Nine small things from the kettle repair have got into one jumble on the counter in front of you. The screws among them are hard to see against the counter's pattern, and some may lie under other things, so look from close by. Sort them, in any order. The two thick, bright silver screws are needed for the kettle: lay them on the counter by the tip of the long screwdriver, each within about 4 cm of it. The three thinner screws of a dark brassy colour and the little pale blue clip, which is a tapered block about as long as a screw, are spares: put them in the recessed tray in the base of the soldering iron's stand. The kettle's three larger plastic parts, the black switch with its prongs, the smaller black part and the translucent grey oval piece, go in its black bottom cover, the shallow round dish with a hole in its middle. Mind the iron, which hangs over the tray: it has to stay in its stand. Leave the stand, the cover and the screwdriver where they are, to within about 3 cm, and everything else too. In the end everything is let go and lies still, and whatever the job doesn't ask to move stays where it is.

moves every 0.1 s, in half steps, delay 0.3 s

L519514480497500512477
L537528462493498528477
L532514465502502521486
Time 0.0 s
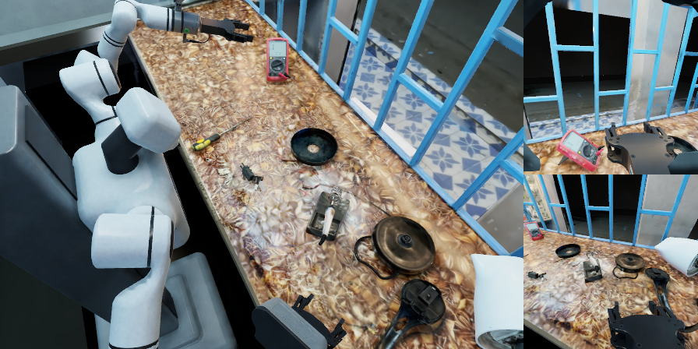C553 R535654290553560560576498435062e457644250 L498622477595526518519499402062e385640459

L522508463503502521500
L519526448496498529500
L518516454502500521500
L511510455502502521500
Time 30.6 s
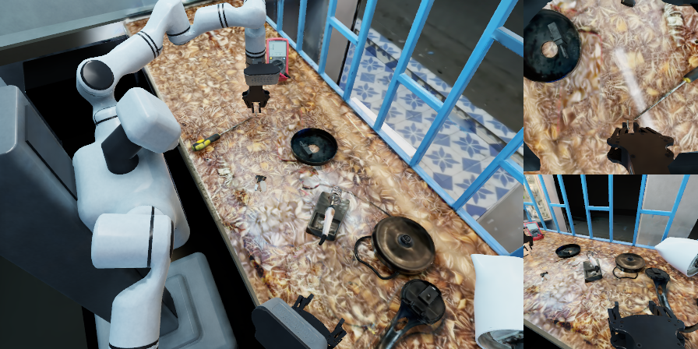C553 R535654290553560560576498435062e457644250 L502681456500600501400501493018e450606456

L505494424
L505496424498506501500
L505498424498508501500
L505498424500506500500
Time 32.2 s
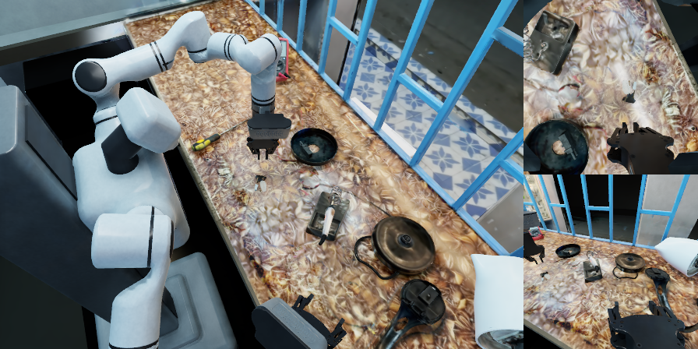C553 R535654290553560560576498435062e457644250 L507678402500600501400500499018e467605434

L503502483
L501502484
L501502484
L503500483
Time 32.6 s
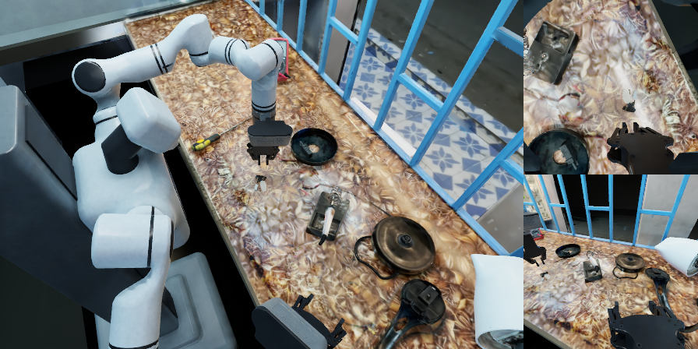C553 R535654290553560560576498435062e457644250 L507678397500600501400500500018e469605430

L502500486
L501502493
hold
hold
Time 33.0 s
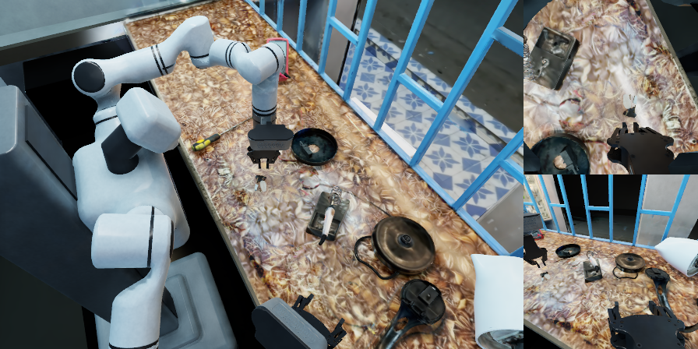C553 R535654290553560560576498435062e457644250 L507678394500600501400500500018e470605428

hold
L500512491500508500492
L499522485500512500492
L498522483500510500495
L498518486500508500500
L497516490500508500500
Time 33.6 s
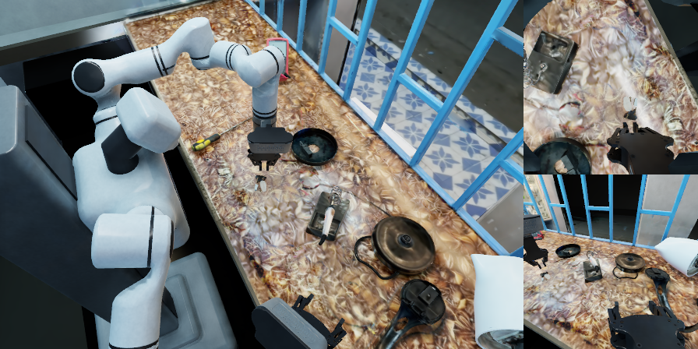C553 R535654290553560560576498435062e457644250 L508679393501600501400500503014e470605427

L498512492500506500500
L500512496
L499514498
L498516501
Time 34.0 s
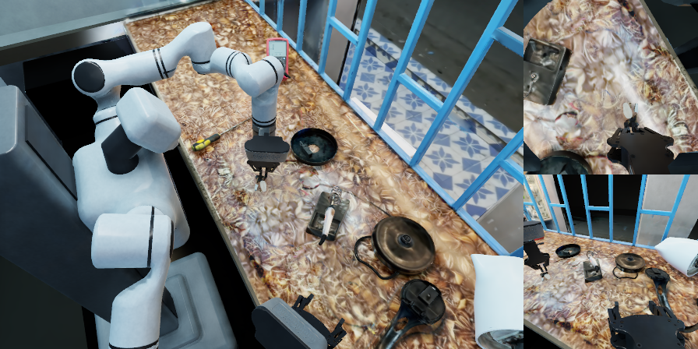C553 R535654290553560560576498435062e457644250 L507683390501600501400501508011e471608426

L500512500
L500506500
hold
hold
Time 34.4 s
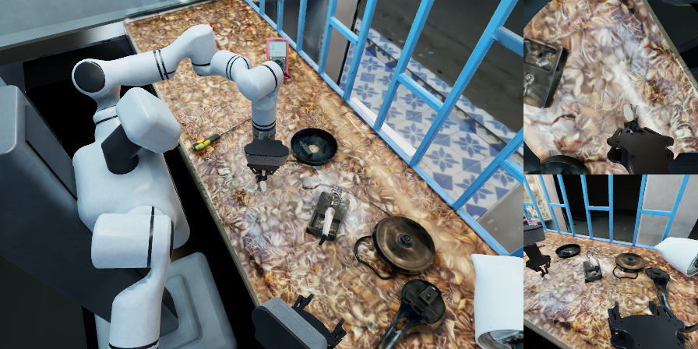C553 R535654290553560560576498435062e457644250 L507685390501600501400501509011e471609426

hold
L500502500500500500495
L500504500500500500495
L500504500500500500495
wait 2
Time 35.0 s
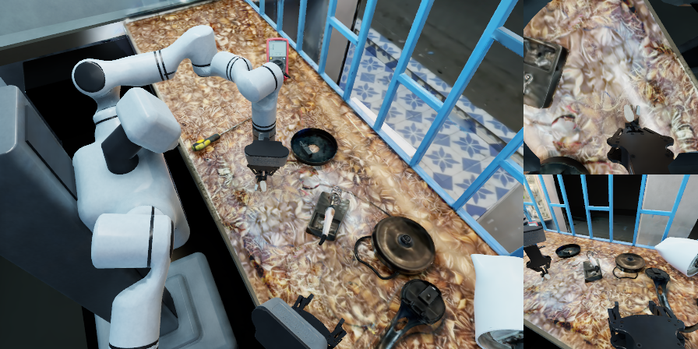C553 R535654290553560560576498435062e457644250 L507686390501600501400501509006e471609426

hold
L507482492495494498506
L515464484491486495500
L528462471488474493500
L537474462485468492500
L542482458484468490500
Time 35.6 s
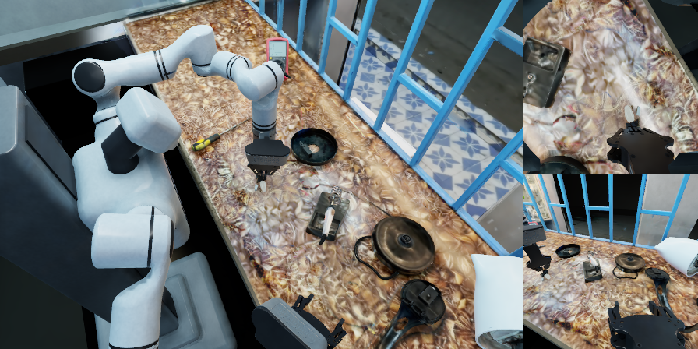C553 R535654290553560560576498435062e457644250 L508684389501600499400502506005e471609426

L539486457484468490500
L539486457482468491500
L539488457482468491500
L540490458484468490500
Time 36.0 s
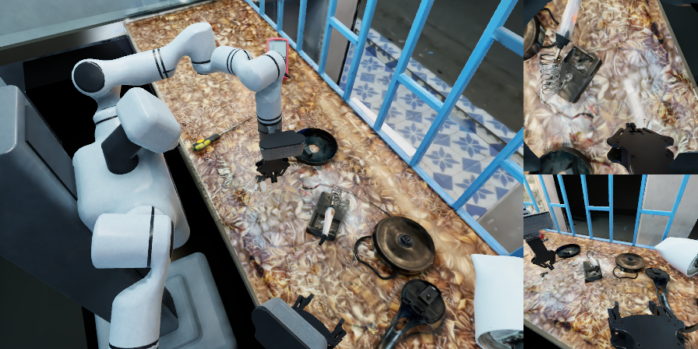C553 R535654290553560560576498435062e457644250 L516679381509599490402507482005e471607426

L539490457484470490500
L540492454484470490500
L541492456484470490500
L538494455484470490500
